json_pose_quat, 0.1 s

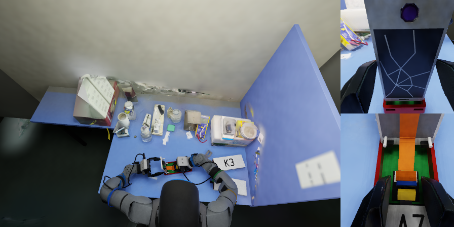R 229 13 22, -17 77 -61, 98 21 0, 33. L 212 88 102, 21 -98 1, -98 -21 -1, 64. Camera 6 42 1026, 50 2 -87, 8 -100 2
{"right": {"position": [0.229, 0.013, 0.022], "rotation": [0.343, -0.564, -0.699, -0.276], "gripper": 0.033}, "left": {"position": [0.212, 0.088, 0.102], "rotation": [0.442, 0.546, -0.444, 0.556], "gripper": 0.064}}

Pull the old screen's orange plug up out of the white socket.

{"right": {"position": [0.228, 0.017, 0.019], "rotation": [0.344, -0.564, -0.698, -0.276], "gripper": 0.034}, "left": {"gripper": 0.052}}
